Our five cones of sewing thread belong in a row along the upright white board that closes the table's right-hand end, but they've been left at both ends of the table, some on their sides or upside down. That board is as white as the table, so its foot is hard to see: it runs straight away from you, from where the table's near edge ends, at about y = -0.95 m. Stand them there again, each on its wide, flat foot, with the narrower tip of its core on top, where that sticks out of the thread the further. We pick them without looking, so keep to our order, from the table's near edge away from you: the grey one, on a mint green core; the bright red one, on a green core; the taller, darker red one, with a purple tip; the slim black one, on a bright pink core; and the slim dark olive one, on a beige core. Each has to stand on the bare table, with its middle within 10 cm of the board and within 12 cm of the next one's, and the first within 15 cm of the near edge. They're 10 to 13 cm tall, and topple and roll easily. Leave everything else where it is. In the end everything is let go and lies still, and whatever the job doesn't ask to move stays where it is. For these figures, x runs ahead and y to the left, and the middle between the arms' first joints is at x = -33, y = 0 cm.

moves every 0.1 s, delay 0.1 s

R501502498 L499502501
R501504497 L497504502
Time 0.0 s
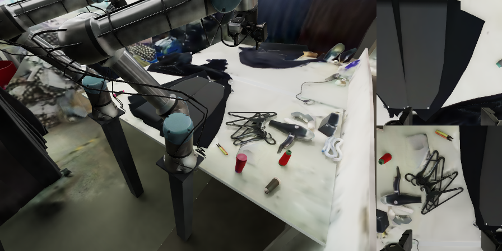C541 R562558442531587539421501561088 L416562553527588538420499560087

R504514490 L492513507498500501500
R507523485501501500500 L486521511497499502500
R513542472501502499500 L475539521494499503500
R519557461502503498500 L465555529493498504500
R523572450502504498500 L455569537492498505500
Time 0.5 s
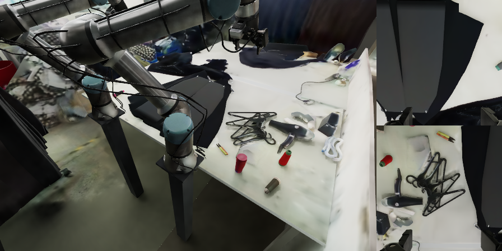C541 R564565437532586539422501562088 L412569557525590536420499559087

R526581444502504498500 L449578542491498505500
R527587440502504498500 L445583544491498505500
R528590438502503498500 L443586545491498505500
R528591437502503498500 L442587546491498505500
R528592437502503498500 L441588546491498505500
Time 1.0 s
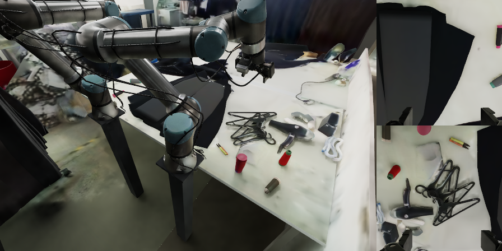C541 R572590420535585539424501565088 L396592570520594528418500558087

R527592436502503498500 L441588546492498505500
R527592436502503499500 L441588546492498505500
R527592436502503499500 L441588545492497505500
R527592437502503499500 L441589545492497505500
R527592437502503498500 L441589545492497505500
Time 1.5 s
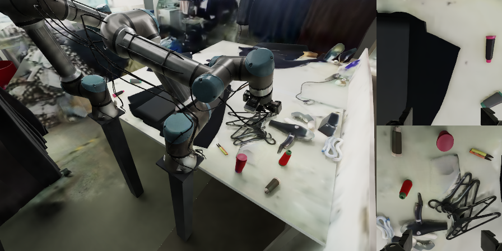C541 R582618400537584540426501567088 L379619584514597520417500556087

R527592437502503498500 L441589545492498505500
R526591438502503498500 L441588547492498505500
R526590439502503498500 L441588547492498505500
R525588441502503498500 L441588547492498505500
R524586442502503499500 L441588547492498506500
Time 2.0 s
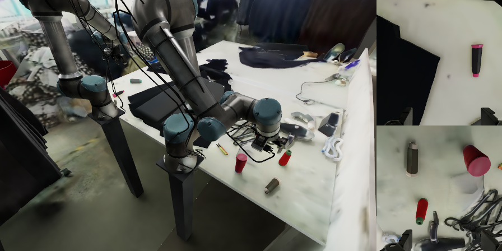C541 R591648379540582540429501570088 L359648599508599511415501553087

R524585444502504499500 L443587545491497506500
R524585444502504498500 L444586544491497507500
R522576453502503498500 L452577535492497506500
R520568462502503498500 L460567527493498505500
R515555476 L471554515495499503500
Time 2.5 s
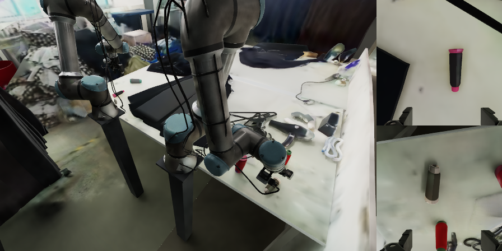C541 R598670365543581541431500572088 L345670610502600503414500551087

R511545487 L480544506497499502500
R508534495 L487533501
R506526499 L492525498
R504517501 L495516498
R503510501 L497510498
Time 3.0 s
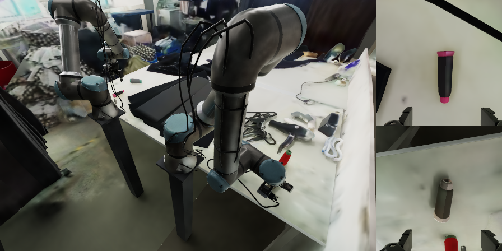C541 R601681362544580541432500573088 L340681612500600501414500550087

R502505501 L498506498
R502502500 L499504498
L499502499
hold
hold
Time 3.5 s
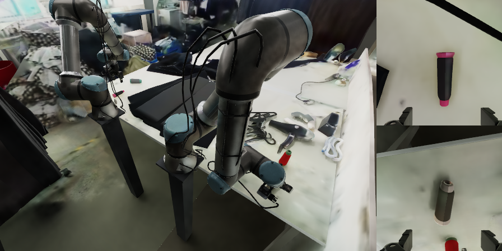C541 R601682362544580541432500573088 L340683611500600501414500550087

hold
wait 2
R500504502500501500482 L498504497500501500478
R500508504500503500482 L496509495500501500478
R502520507500506500482 L491523488500501500478
R503530511500509500490 L487535481
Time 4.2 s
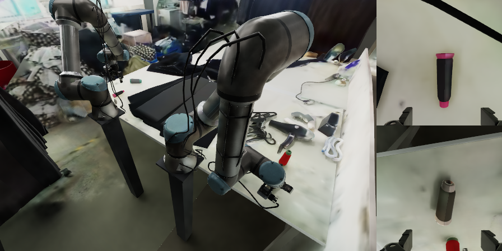C541 R602684362545580540433500574075 L339684610500600500414500551075

R508545515500508500494 L484549476500501500490
R513557517500507500500 L482559472
R515558517500504501500 L484558474
R516556516 L486555477
R514547514 L489545482
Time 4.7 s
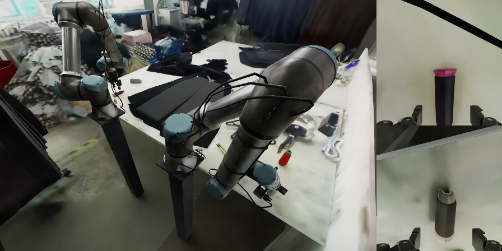C541 R605698367547580537438500579069 L334699603500600500414500551065

R512538512 L492537486
R509528509 L494528490
R507520506 L496520493
R504513503500500500460 L498513495500500500460
R502507501500500500460 L499507497500500500460
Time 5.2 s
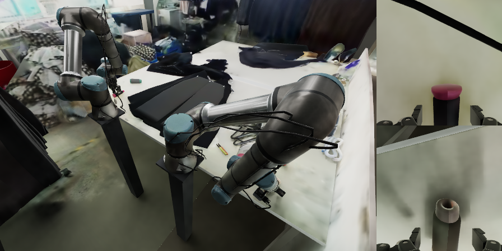C541 R608708370547580537439500579069 L332708600500600500414500552065

R500504500500500500460 L499504498500500500460
hold
R500501500500500500460 L500501500500500500460
R500500500500500500460 L500500500500500500461
R500495500500500500465 L500496500500500500463
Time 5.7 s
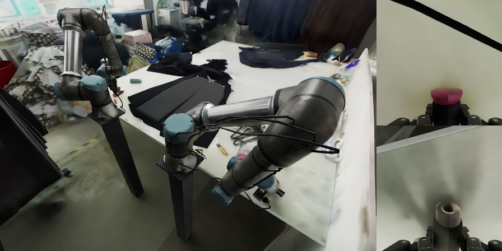C541 R608709370547580537438500579036 L332709599500600500414500552037

R500491500500500500465 L500491500500500500463
R500480500500500500465 L500480500500500500463
R500470501 L500470500
R500464501 L500462501
R500460501 L500459501
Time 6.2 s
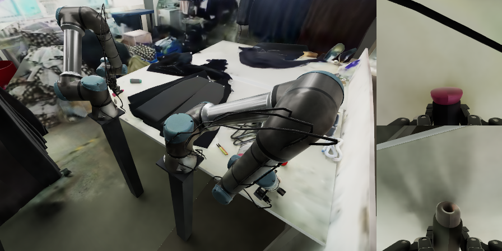C541 R609704370547580537438500579036 L332705599500600500414500552037

R499464501 L500463501
R499470501 L500468501
R499479501 L500478501
R499487501 L500485501
R499493500 L500491501
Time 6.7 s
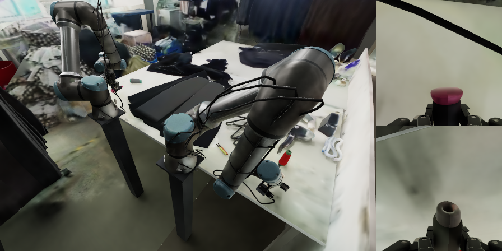C541 R609695370547580537438500579036 L332696599500600500414500552037

R499496500 L500494501
R500498500 L500496501
L500497501
L500498501
hold
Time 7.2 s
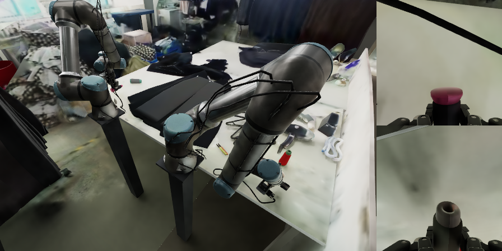C541 R609694370547580537438500579036 L332695599500600500414500552037

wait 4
R500496500
R500493500
R501485501498500500490
R503479502497499500490
R514465505489496500490
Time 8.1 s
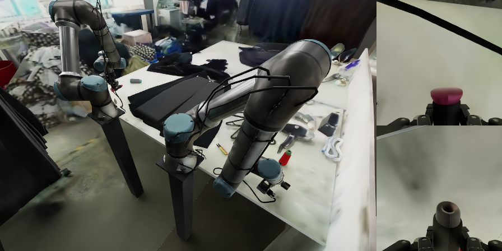C541 R609691370547580536438500579035 L332695600500600500414500552037

R524453509481494500490
R542446515471489500490
R557442519462486500490
R574449526456483502490
R587456531451480503490
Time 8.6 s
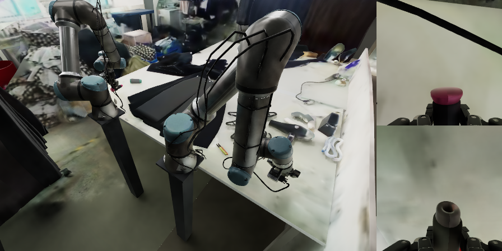C541 R619678374543588518431520569035 L332695600500600501414500552037

R596466535450479506490
R602474538449478508490
R604482540449478510490
R605489541450478513490
R605495541450479515490
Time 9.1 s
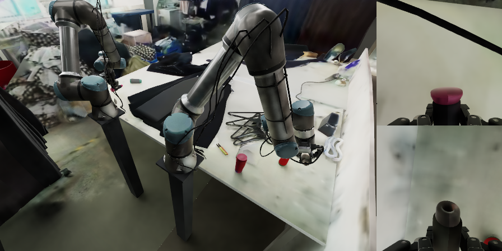C541 R652670385536590475415542531036 L332695600500600500414500552037

R604500541451479518490
R600507540452480520490
R595512539453481521490
R586525535456483522490
R578536532458485523490
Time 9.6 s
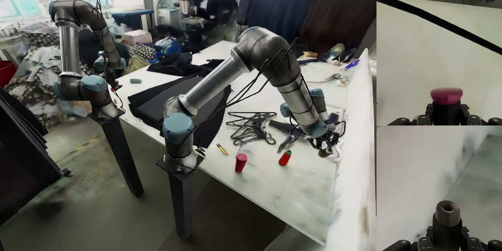C541 R679672395528577443405532496036 L332695600500600500414500552037

R565550527463488522490
R554561523467490521490
R536561516476493515490
R522558510484495510490
R512549506491497506490
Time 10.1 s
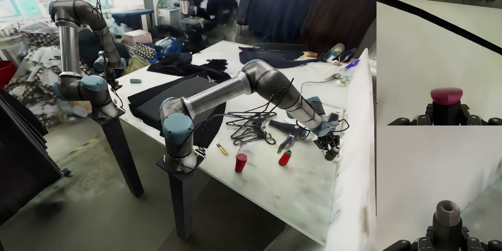C541 R696688402522558422403508479036 L332695600500600500414500552037

R505540503495499503490
R502529502
R501521501
R500514501
R500508501
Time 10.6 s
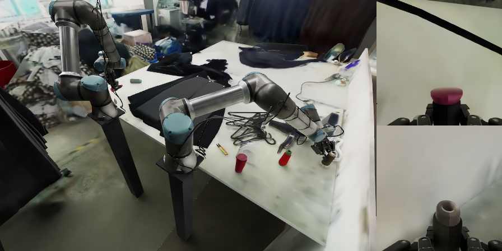C541 R698698402521556420403504478036 L332695600500600500414500552037

R500505501
R500503501
R500502500
hold
hold
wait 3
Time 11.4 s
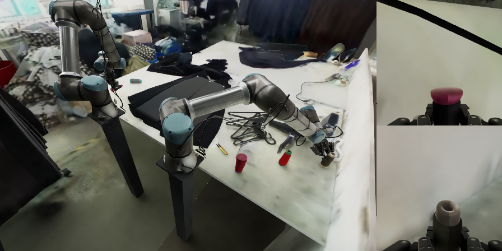C541 R698699402521555419403504478035 L332695600500600500414500552037

hold
R500499501500499500520 L500495500
R500499501500499500520 L500490500
R500499501500500500520 L502482499
R499500500500500500520 L504476498500501499490
R500499500500500500516 L521473490498506494490
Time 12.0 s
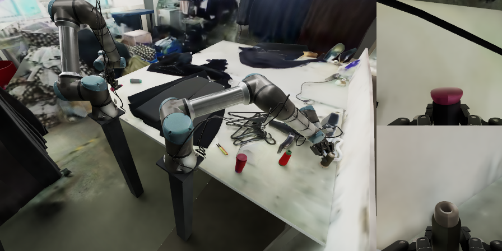C541 R698699403522555420403504477054 L332692599500600500414500552037

L538472482497510490490
L561473470496517484490
L579473461496521480490
R499495506 L592474454497523478490
R497492511 L599474450498523477490
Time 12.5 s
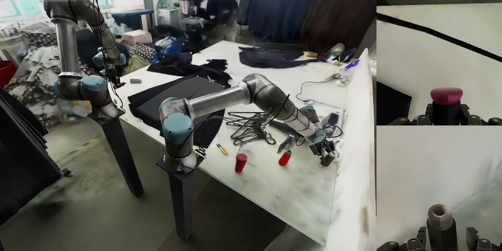C541 R698699403522555420403504477055 L348684592514599496424513563037

R492480530 L603475448499522477490
R488468547 L604475447499522477490
R479454558504497506510 L605475446500521478490
R472443564507494512510 L605475446501520478490
R461441555511490518510 L605475446502519478490
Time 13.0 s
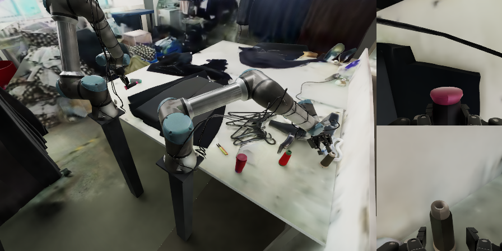C541 R694690414521557421403502476055 L379677576535593489445530578037

R453443545514487523510 L605475446503519478490
R438447542515486523500 L605474446503518478490
R426449542514487521500 L605474446504518478490
R416452545513488518500 L605474445504517478490
R409453548511489515500 L605474445505517478490
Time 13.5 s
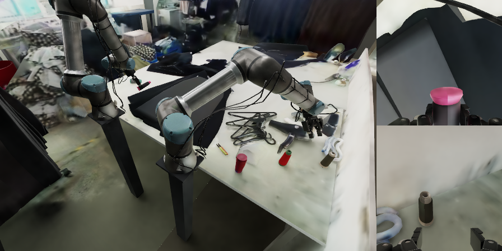C541 R677673428516571432408486463065 L412670561553583484469537588037

R406455550510490513500 L605474445506516478490
R404456551508491512500 L605475444506516478490
R403457552508492510500 L604475444507515477490
R403458552507492510500 L604475443507515477490
R402458553507493509500 L604475443508514476490
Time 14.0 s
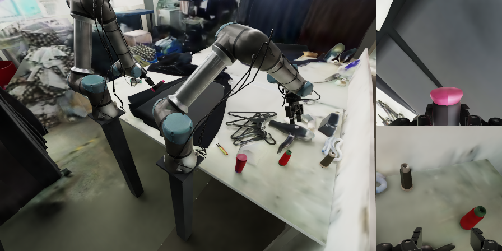C541 R649659444513579441415478452065 L444662546568570480492534594037

R402459553506493508500 L604475443508514475490
R402459553506494507500 L604474443509514474490
R402459553506494507500 L604474443510513473490
R402460554506494507500 L604474443511513472490
R402460554506494507500 L604475443513513470490
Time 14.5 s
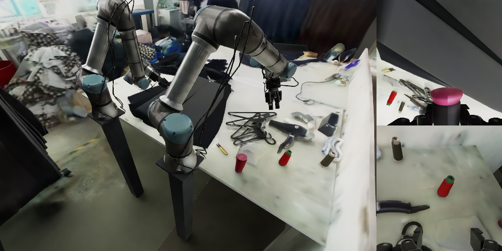C541 R619646460510584447420475445065 L476654530581553475514524596037

R402460554505494506500 L600477443513511471490
R403461554505494506500 L595480444512510473490
R403461554505494506500 L582486447508507480490
R403461555505494506500 L571491451505504487490
R402462555505495505500 L554495460503502492490
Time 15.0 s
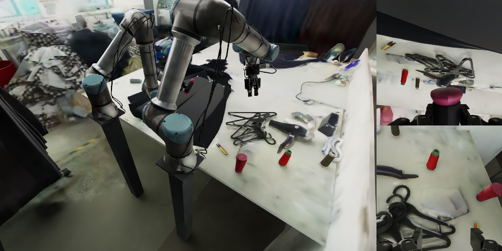C541 R590634476508587452426473439065 L504649514590534472528506596037

R402462555505495505500 L541497469501501496490
R403462556505495504500 L526499479
R403462557505495504500 L515499488
R403463558504496504500 L508500493
R402464558504496503500 L504500497
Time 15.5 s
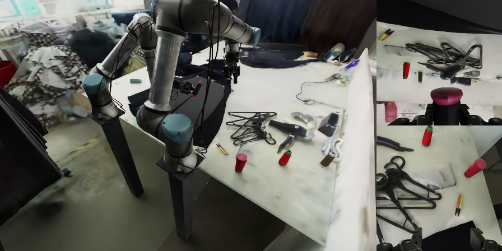C541 R560623493506590457431473433065 L514648507591531471529504596037

R402467559503497503500 L502500498
R402469560502498502500
R403473560
R405477560
R416484552
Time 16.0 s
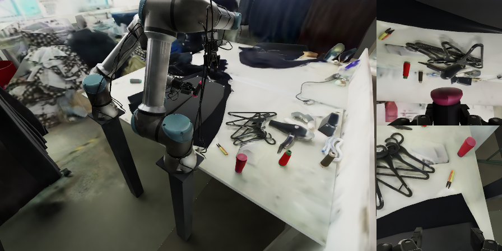C541 R528612512506591459433473431065 L515648506591531471529504596037

R428489544
R450501527
R469511514
R483516504
R493517499
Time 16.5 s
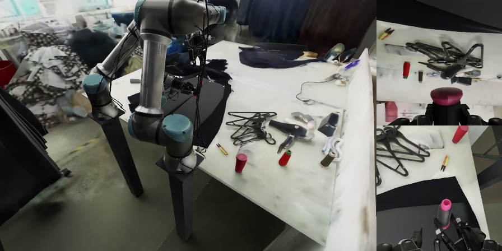C541 R514612520505591459433473431065 L515648506591531471529504596037

R497515498
R499510499
R499506500
R500503500
R500502500
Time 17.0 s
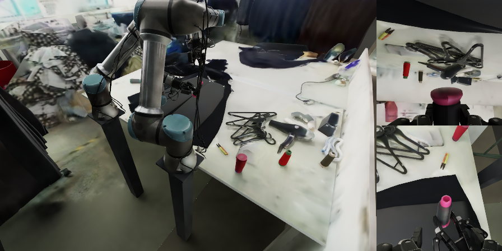C541 R513615519505591459433473431065 L515648506591531471529504596037

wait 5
R501506495
R502512490500501499500
R505528479501501498500
R508542470
R511551466
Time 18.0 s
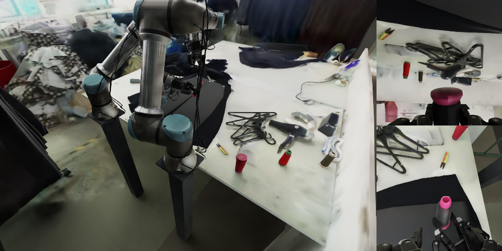C541 R514621515506591460432474431065 L515648506591531471529504596037

R512556464
R511550469
R509544473
R507533480
R505524486
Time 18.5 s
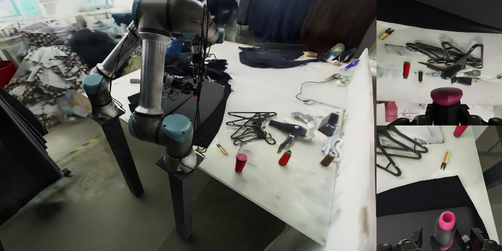C541 R517635507506591460432475431065 L515648506591531471529504596037

R503514491500500499460
R502507495500500499460
R501503497500500499460
R501501499
R501500499500500500460
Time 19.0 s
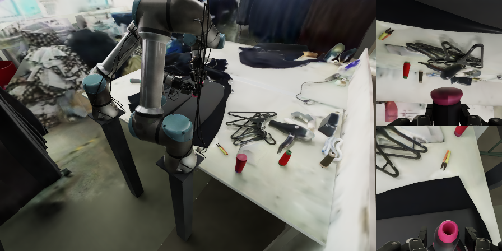C541 R517638505507591460432475431037 L515648506591531471529504596037

R501500500500500500463
R501500500500500500469
R501500500500500500470
R500500500500500500470
hold
L500500501500500500528
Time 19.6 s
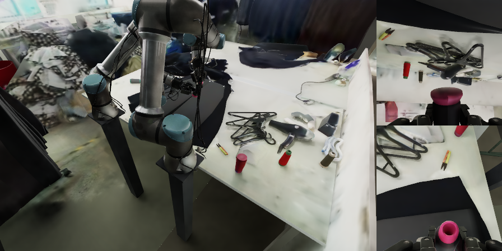C541 R518638505507591460432475431031 L515648506591531471529504596037

L500500501500500500528
L500500501500500500528
L500500501500500500528
L500500500500500500525
L500500500500500500509
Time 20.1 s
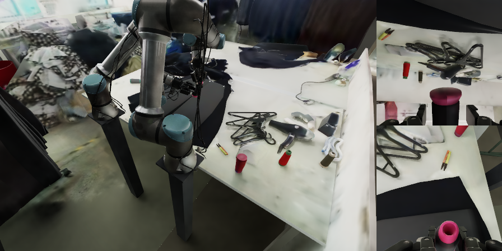C541 R518638505507591460432475431031 L515648507591531471529504596065

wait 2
R500495502 L494498501
R499490504 L487495503
R500481508 L465488511
R500474511 L446481517
R512478501500500499490 L428480531501499502517
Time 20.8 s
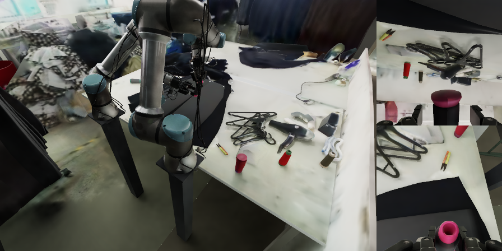C541 R518635506507591460432475431031 L510646508591531471529505596065

R525484490500500498490 L416481542501499505517
R546496472499501496490 L413490557501498510517
R564506457499501495490 L413499569501497514517
R577512445499501494490 L416507577501497516506
R585515437499501494490 L418513583501496517500
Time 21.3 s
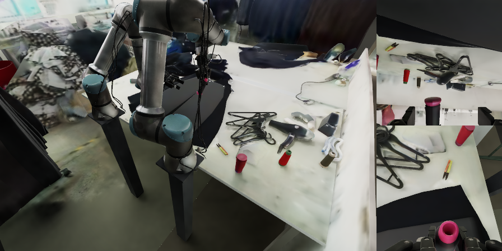C541 R530633499509591459431477432031 L485643524588540474527506596082

R589515432499501494490 L420516586501496516500
R591515429499501494490 L420517587501496516500
R592514428499501494490 L421517588501496515500
R593513427499501494490 L421517588501496515500
R593512427499501494490 L421517588501496515500
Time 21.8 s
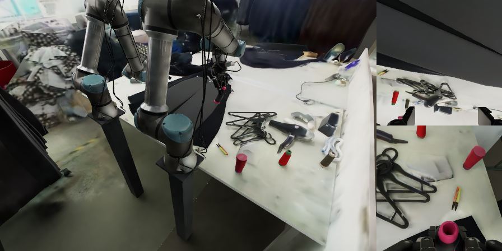C541 R560638477515590458428481433031 L459649553580556478521509597082

R594511427499502494490 L421517589502496514500
R594510427499502495490 L421518589502496514500
R594510427499501495490 L421518589502496514500
R594509426499501495490 L421518589502496514500
R593510426499501495490 L421518589502496514500
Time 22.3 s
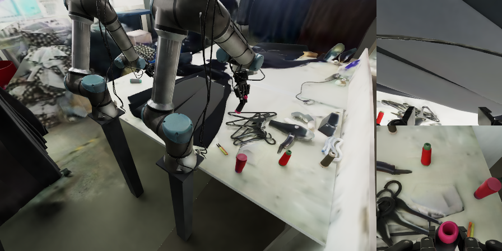C541 R586641458519589458427484434031 L438654578573566483515509598082

R593511426499501495490 L421519589502496514500
R593511426499501495490 L421519589502496514500
R593512426499501495490 L421520589502495514500
R593514426499501495490 L421520589502495514500
R594515427499501495490 L421520589502495514500
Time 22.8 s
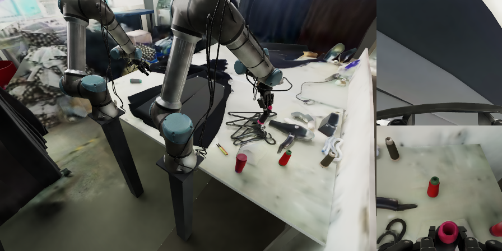C541 R614644436523587457425488435031 L414659605563577487509508599082

R594516427499501494490 L421520589503495515500
R594519428499501494490 L421520590503495515500
R594522428499501494490 L421520590503495515500
R592527428499501494490 L422521590503494515500
R592531429499501495490 L422521590504494515500
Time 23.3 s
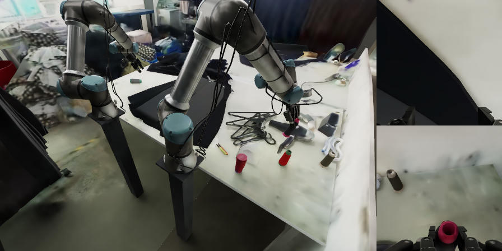C541 R643649415528585456424492436031 L391665632551586493503506600082

R589540431499501495490 L423521588504493516500
R586547433499501495490 L423522587505493517500
R580560438499501494490 L433523574504493516500
R574570442499501494490 L443524562504494514500
R564576449499501495490 L460526542502496510500
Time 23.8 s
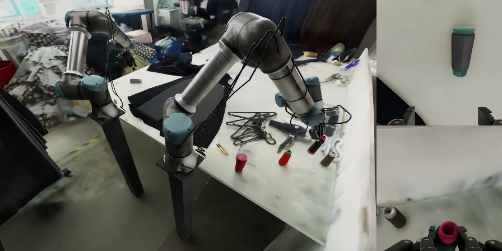C541 R669663396532583455423495437031 L369671657536593500495501600082

R556579456499501495490 L474528526501497506500
R540572468500501497490 L485526514501498503500
R527565478 L491524506
R515553487 L495517503
R508543493 L497512501
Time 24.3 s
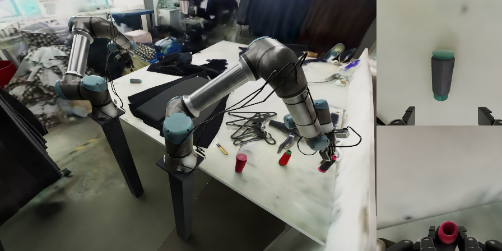C541 R682685385535582454422498437031 L362678664532595503493500600082

R504532497 L498508500
R502523499 L499505500
R501515499 L499504499
R501509500 L499503499
R501505500 L499502499
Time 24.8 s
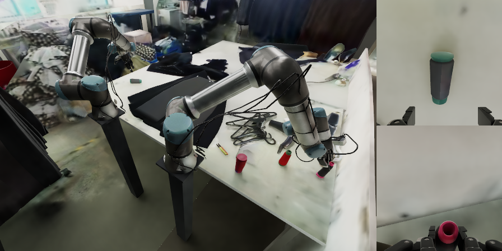C541 R683692385535582454422498438031 L362679664532595503493499600082

R501503500
hold
hold
hold
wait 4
R499499500500500500520
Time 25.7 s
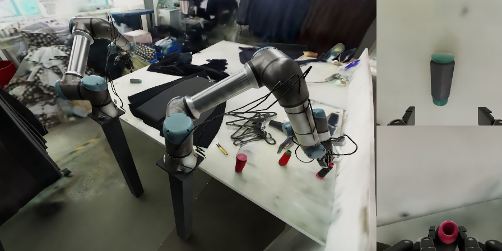C541 R684693385535582454422498437031 L362680664531595503492500600082

R499499500500500500520
R499499500500500500520
R499499500500500500520
R499499500500500500516
hold
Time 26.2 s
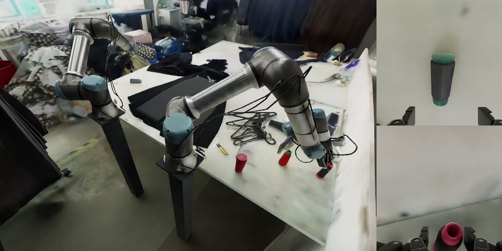C541 R683693385535582454422498437051 L362680664531595503492500600082

hold
hold
R498494503
R496489506
R488471517
R480455527
